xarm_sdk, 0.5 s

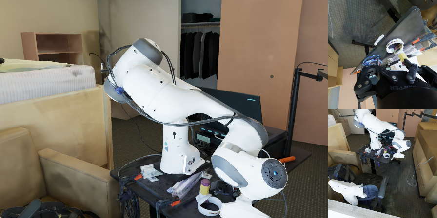R 315 -46 99, -61 42 -67, -73 -63 27, 88. Camera 755 -740 622, -72 64 -25, 66 75 0
arm.set_servo_cartesian([314.7, -46.4, 98.6, 158.5, 43.8, -64.5])
arm.set_gripper_position(850)

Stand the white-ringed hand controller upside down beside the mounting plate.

finish()
